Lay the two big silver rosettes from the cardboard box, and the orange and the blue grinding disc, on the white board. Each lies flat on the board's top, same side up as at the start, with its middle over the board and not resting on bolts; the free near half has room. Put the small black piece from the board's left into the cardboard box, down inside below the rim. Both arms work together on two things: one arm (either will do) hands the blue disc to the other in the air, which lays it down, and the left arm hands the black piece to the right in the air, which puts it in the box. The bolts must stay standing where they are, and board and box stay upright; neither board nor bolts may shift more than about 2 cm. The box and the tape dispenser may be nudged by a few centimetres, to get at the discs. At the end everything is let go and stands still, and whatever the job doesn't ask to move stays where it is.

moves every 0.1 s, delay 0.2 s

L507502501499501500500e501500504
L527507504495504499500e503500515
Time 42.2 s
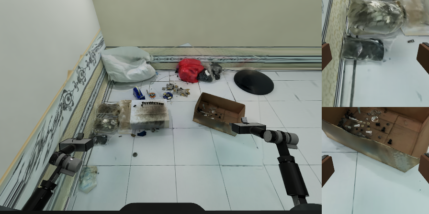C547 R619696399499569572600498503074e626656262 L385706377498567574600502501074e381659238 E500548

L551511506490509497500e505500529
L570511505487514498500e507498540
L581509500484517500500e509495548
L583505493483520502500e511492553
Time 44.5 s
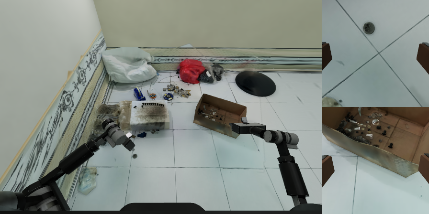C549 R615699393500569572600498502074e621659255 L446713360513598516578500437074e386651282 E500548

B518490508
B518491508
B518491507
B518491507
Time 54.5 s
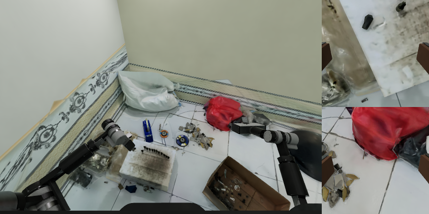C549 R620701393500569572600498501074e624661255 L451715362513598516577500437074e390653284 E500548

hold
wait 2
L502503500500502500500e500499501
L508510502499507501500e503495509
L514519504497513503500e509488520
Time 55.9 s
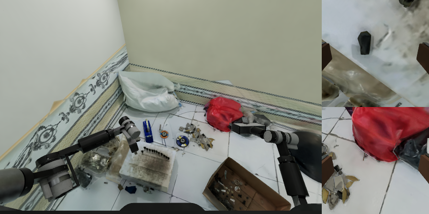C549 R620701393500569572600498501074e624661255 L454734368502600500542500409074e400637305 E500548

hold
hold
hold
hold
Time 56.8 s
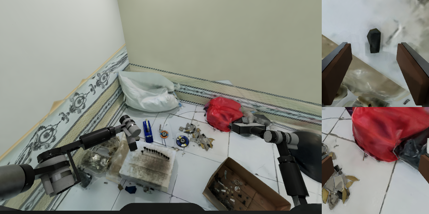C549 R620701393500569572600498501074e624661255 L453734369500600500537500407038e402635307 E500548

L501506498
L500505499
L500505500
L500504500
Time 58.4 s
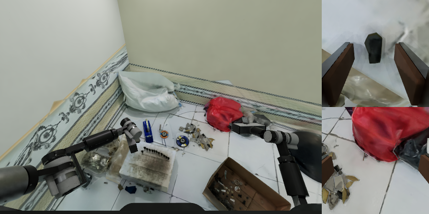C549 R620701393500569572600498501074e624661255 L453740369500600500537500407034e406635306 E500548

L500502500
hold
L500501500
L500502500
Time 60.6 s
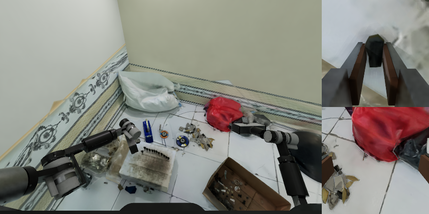C549 R620701393500569572600498501074e624661255 L455741367507600496545494411013e404637305 E500548

L500495494496492495490e490506494
hold
hold
hold
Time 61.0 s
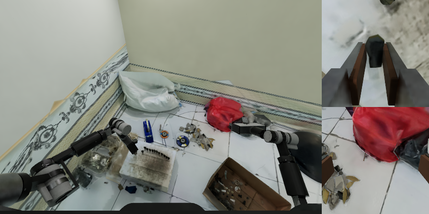C549 R620701393500569572600498501074e624661255 L457737361524596489561476425013e395642300 E500548

hold
L504498496499497498490e498503496
L515493487495490493490e495510488
L524487477491482487490e491516478
L527479473488476483490e487522468
L523472472485473482490e486523463
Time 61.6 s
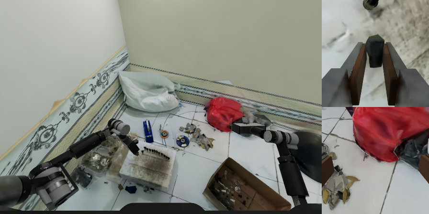C549 R620701393500569572600498501074e624661255 L462734357534593488567467434013e394645296 E500548

L516467475484474483490e486521461
L508467480485477485490e487517464
L502472486488482488490e489513470
L499484492493490493490e494507482
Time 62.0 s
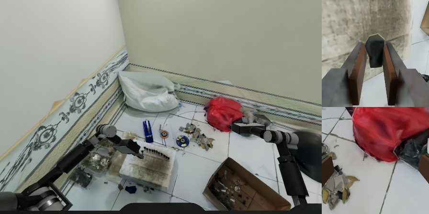C549 R620701393500569572600498501074e624661255 L471720346562577487573437474013e388654281 E500548

L499495497498497498490e498503493
hold
hold
hold
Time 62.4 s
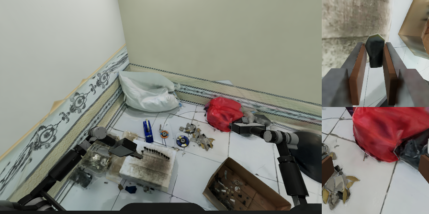C549 R620701393500569572600498501074e624661255 L471714343570571489570429489013e386657274 E500548

hold
R488502500499497500500e498500502
R453508500498490501500e491500506
R411513498497480502500e482500510
R376514491496471503500e474499515
R353512479496465503500e469498519
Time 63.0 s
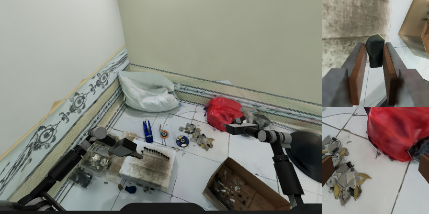C549 R604704392491571570599500513074e621660257 L471714343570571489570429489013e386657274 E500548

R344507464498462503500e466496520
R345502451500459502500e465494520
R356498440501459501500e465492522
R375495434502462501500e467491520
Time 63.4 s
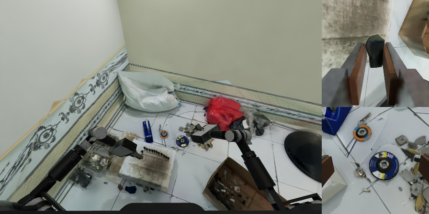C549 R548708383458573554582505557074e609660264 L471714343570571489570429489013e386657274 E500548

R399495435503466501500e470491517
R424496443503471500500e475491514
R448497456503479500500e482493510
R472498475502488500500e490496505
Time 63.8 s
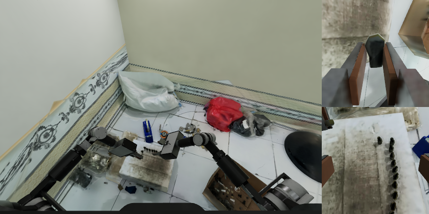C549 R488707352432571519530502595074e594656273 L471714343570571489570429489013e386657274 E500548

R491500492501496500500e496498502
R498499499
hold
hold
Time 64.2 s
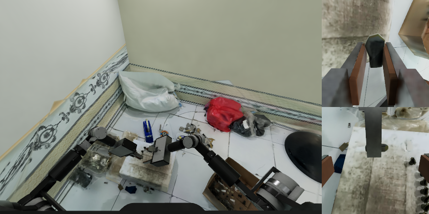C549 R477707343430571511515500599074e590654275 L471714343570571489570429489013e386657274 E500548

hold
R494506500e496498503
R481518501e486493508
R475525503e479489512
R482520503e483491510
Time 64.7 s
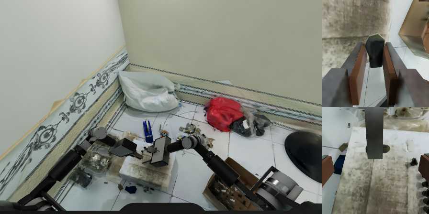C549 R475709343430571511515500599074e588653276 L471714343570571489570429489013e386657274 E500548

R493508501e493496504
hold
hold
hold
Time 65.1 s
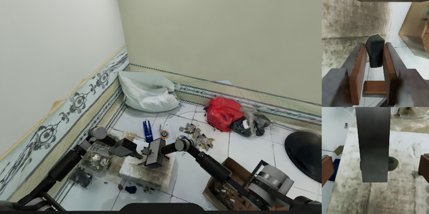C549 R469716344430571511515500599074e583651279 L471714343570571489570429489013e386657274 E500548

hold
R500500500500500500460
R500500500500500500460
R500499500500500500468
R500499500500500500480
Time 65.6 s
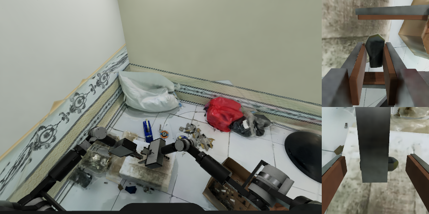C549 R469716344430571511515500599045e583651279 L471714343570571489570429489013e386657274 E500548

R500500500500500500491
R500500500500500500491
R500500500500500500491
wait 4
L500499500500500500526
L500499500500500500526
R501500501500500500493 L501500499500500500510
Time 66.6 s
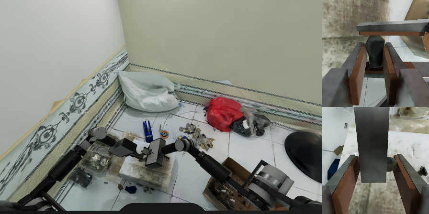C549 R469716344430571511515500599028e583651279 L471714343570571489570429489020e386657274 E500548

R500500501500500500493
R500499500500500500493
hold
hold
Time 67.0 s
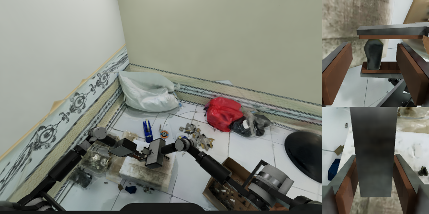C549 R469716344430571510515500599026e583651279 L471714343570571490570430489038e386657274 E500548

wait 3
L484485504e487498502
L455456508e463494505
R501501501 L442441507e451492505
R503503502 L473475506e477495502
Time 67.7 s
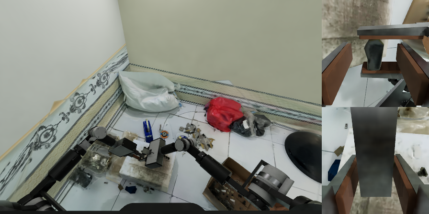C549 R469715344430570511515500599026e583651279 L467710344570571489570429489038e384657274 E500548

L495497502
hold
hold
hold
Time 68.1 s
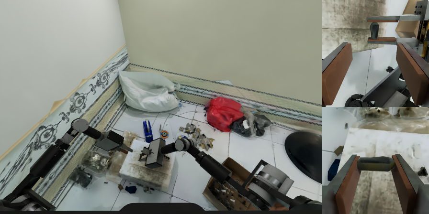C549 R469716344430571511515500599026e583651279 L456699345570571489570429489038e373655275 E500548

R500499499e500501498
R501497496498503501490e500503494
R502495493495506502490e501506488
R505494492492509502504e500507482
R509493494490512502500e499509477
R516493496490515502490e500510471
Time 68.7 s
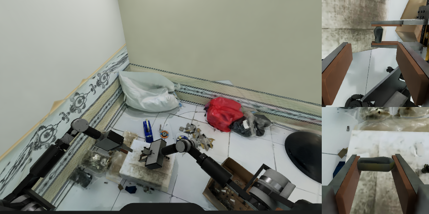C549 R470714342429570511521506598026e583653275 L456699345570571489570429489038e373655275 E500548

R526495499489519501490e502511466
R537499503487523500504e502511464
R550503506486527499500e502510461
R565509507486530498490e503509458
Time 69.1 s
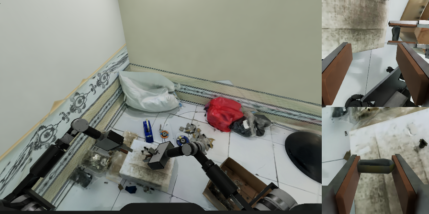C549 R479712341432571518546522586026e584657262 L456699345570571489570429489038e373655275 E500548

R580515505485533496490e503507457
R594520501485535494504e503505457
R606524494486537493500e504503457
R615526484486538492490e505501457
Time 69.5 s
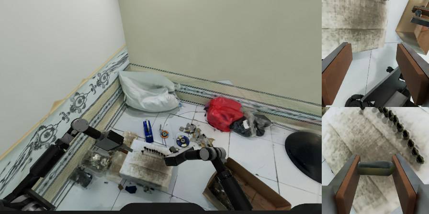C549 R511716344448580531581534548026e585660244 L456699345570571489570429489038e373655275 E500548

R619524474487538490490e505499460
R619520464488538489504e505497462
R615515456489535489500e504496465
R605509453491532488490e504495469
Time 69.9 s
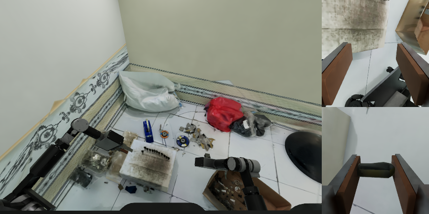C548 R561726337480592535596526487026e586660227 L456699346570571489570429489038e372655277 E500548

R590504453493528489490e504495474
R573500457495522491504e504496478
R553498467496516493500e503497485
R530499480497509495490e501498492
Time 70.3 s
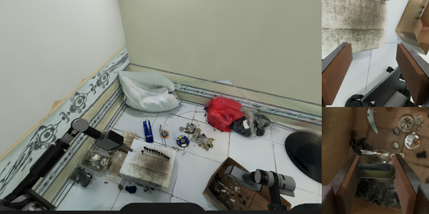C548 R601729319508596526583508446026e588659215 L456699346570571489570429489038e372655277 E500548

R511500493499504498490e500499497
R503500498500501500504
R502500499
R502500499500500500490
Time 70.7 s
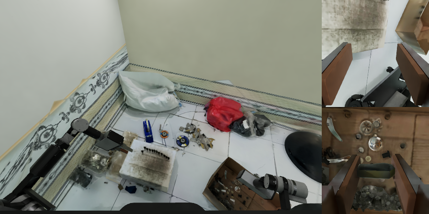C548 R615729310518596521574500433026e588658211 L456699346570571489570429489038e372655277 E500548

hold
R502500498500501499504
hold
R500500500500500500490
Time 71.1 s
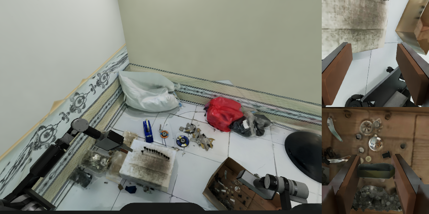C548 R615729310518596521574500433026e589658211 L456699346570571489570429489038e372655277 E500548

hold
R500500500500500500504
R502506498499500501500e503501501
R509523492496501503490e510502502
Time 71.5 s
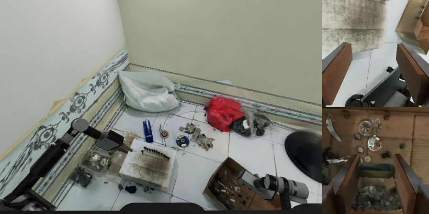C548 R615729310518596521574500433026e589658211 L456699346570571489570429489038e372655277 E500548

R518541483494502505490e519504504
R525552476492504506504e526505504
R530556470491507507500e530505506
R531552470492508508490e530504506
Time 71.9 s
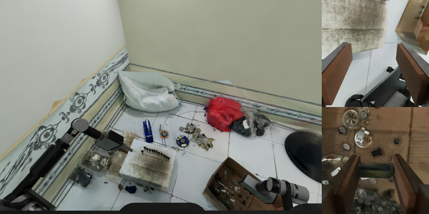C548 R621743304513598514572500431026e595659212 L456699346570571489570429489038e372655277 E500548

R530545470493508508490e528503506
R525532476496508506504e522501504
R515518486498505503500e513500502
R505506495499502501490e505500502
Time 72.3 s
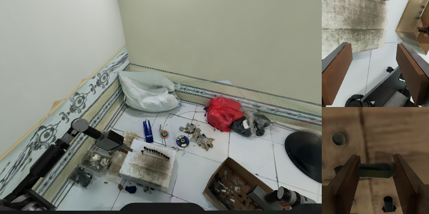C548 R633764292502600502564500423026e606661215 L456699346570571489570429489038e372655277 E500548

hold
R500500500500500500504
hold
R500500500500500500490
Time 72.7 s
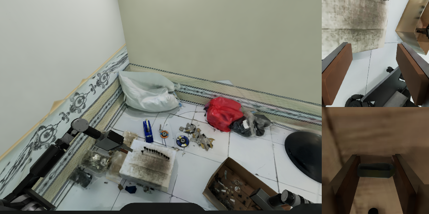C548 R635767289500600500561500421026e609661215 L456699346570571489570429489038e372655277 E500548

R500500500500500500516
R500500500500500500517
R500498500500500500506
R500497500
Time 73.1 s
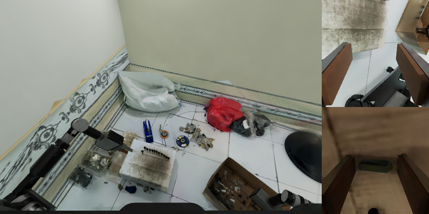C548 R635767289500600500561500421039e609661215 L456699346570571489570429489038e372655277 E500548

R500493499
R500488499
R500492500
R500492500
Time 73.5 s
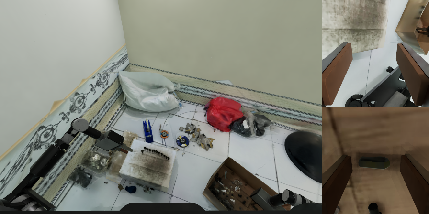C548 R636765289500600500561500421042e609661214 L456699346570571489570429489038e372655277 E500548

R500487500
R500488500
R500495500
hold
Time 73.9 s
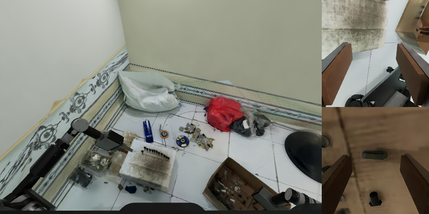C548 R636760289500600500561500421042e609660213 L456699346570571489570429489038e372655277 E500548

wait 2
R489505515e498503514
R464512550499501501500e492508545
R450511575500500501500e489509567
R462504563e491504553
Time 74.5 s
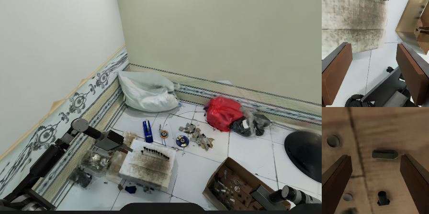C548 R631761295500600500561500421042e608661217 L456699347570571489570429489038e372655277 E500548

R484499528e496501523
R497499506
hold
hold
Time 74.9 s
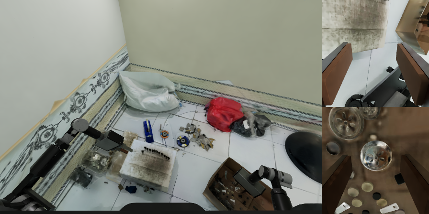C549 R619763313499600500561501421042e606663234 L456699345570571489570429489038e373655275 E500548

hold
R500502500
R500503500
R499503500
R499503500
R500503500
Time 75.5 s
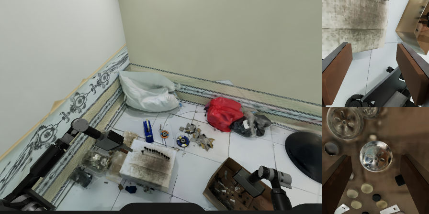C548 R619764314499600500561501421042e605663235 L456699346570571489570429489038e372655277 E500548

R500503500
R499502500
R499502500
hold
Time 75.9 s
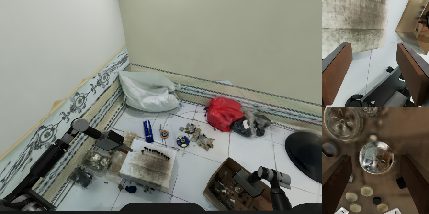C548 R618765314499600500561501421042e605663235 L456699346570571489570429489038e372655277 E500548

R500501500
R500502500
R500502500
R500502500
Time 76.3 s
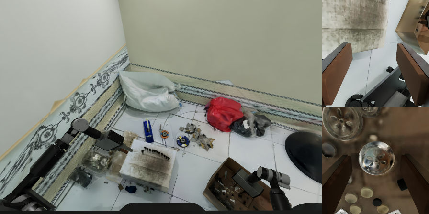C548 R618766314499600500561501421042e605663236 L456699346570571489570429489038e372655277 E500548

R500502500
R501502500
R501502500
R500502500
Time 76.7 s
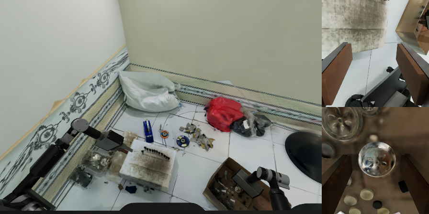C548 R618767314499600500561501421042e605663236 L456699346570571489570429489038e372655277 E500548

hold
hold
hold
hold
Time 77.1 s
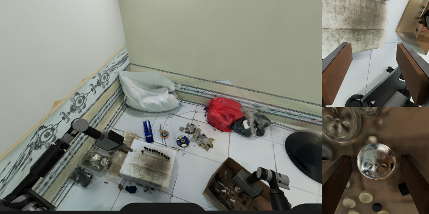C548 R618767314499600500561501421042e605663236 L456699346570571489570429489038e372655277 E500548

R500500501500500499495
R500501500500500499495
R499501500500500500493
R500501500500500500493
R500500500500500500493
R500499499500499499493
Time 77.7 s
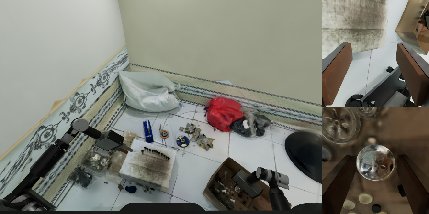C548 R618767314500600500561500421035e605663236 L456699347570571489570429489038e372655277 E500548

R500499500500499499493
R500500500500500500495
R500500500500500500495
R500500500500500500507
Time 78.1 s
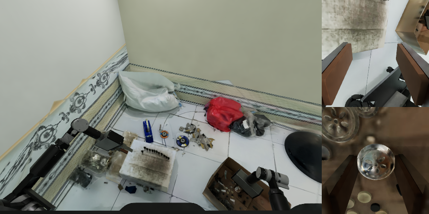C548 R618767314500600500561500421031e605663236 L456699346570571489570429489038e372655277 E500548

hold
R495491503500497501500e499500500
R480470511500490503500e497500500
R462447518501482505500e495500501
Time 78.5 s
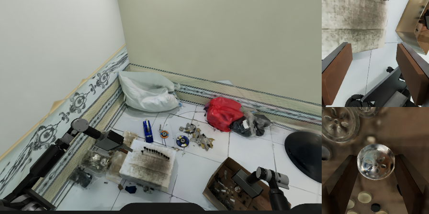C548 R618766315500600500562500422031e605663236 L456699346570571489570429489038e372655277 E500548

R450432517502476506500e493500500
R448429509503474506500e493500500
R455439501503478505500e494500500
R471461498501486503500e496500500
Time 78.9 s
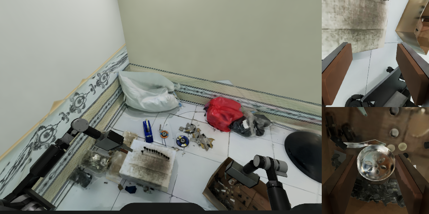C548 R600742320492600500583507444031e603663236 L456699346570571489570429489038e372655277 E500548

R489486500501495501500e499500501
R499498501
hold
hold
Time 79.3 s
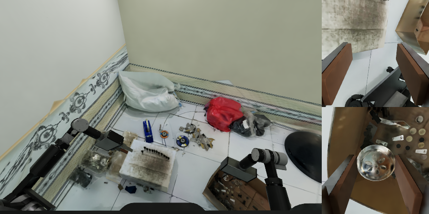C548 R590728320488599500591511459031e601663236 L456699346570571489570429489038e372655277 E500548

hold
R493501502500497501500e498500503
R472502506500490502500e493500509
R447503510501481504500e487499516
R425504513503472506500e482498522
R410503511504465506500e477496527
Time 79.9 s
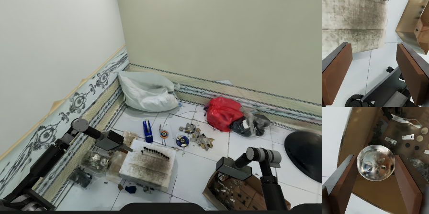C548 R581729321485599499595513470031e599663239 L456699346570571489570429489038e372655277 E500548

R403501506505459506500e474493531
R401499501506456505500e472491534
R407500496507455502500e471488536
R418502492508454500500e472485536
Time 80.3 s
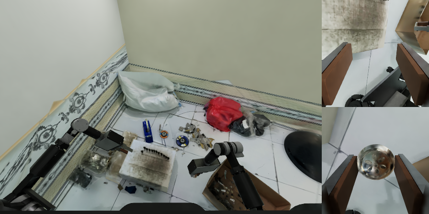C548 R541730325478597494593522528031e589660251 L456699346570571489570429489038e372655277 E500548

R433504491508455497500e473483535
R450507493508458495500e474482532
R465508498508462494500e477482528
R479508502507468493500e480483524
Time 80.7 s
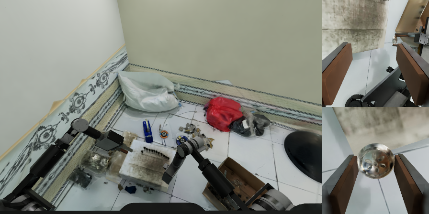C548 R508733321485599492552514584031e577654266 L456699346570571489570429489038e372655277 E500548

R489507505506474493500e484485520
R494505507505481494500e489489514
R498503506503490496500e493493508
R499500502501497499500e498498502
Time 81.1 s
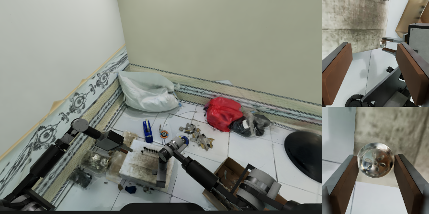C548 R499736322498600498510502600031e570648275 L456699347570571489570429489038e372655277 E500548

hold
hold
hold
hold
